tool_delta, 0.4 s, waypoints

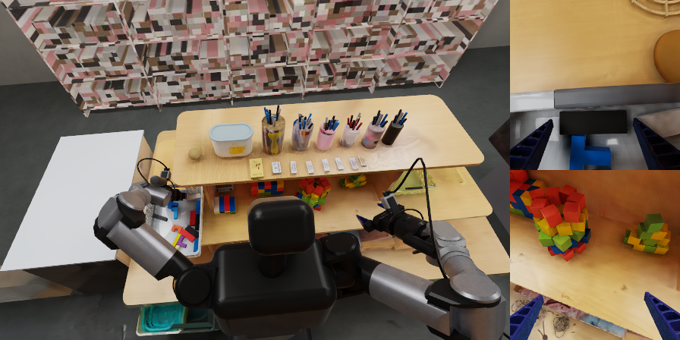R 420 948 462, -37 59 72, 89 0 46, 103. L -413 1120 630, -2 87 50, 100 1 3, 86. Camera 1151, -2 82 57, 100 2 0

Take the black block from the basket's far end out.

L497500509500501499460
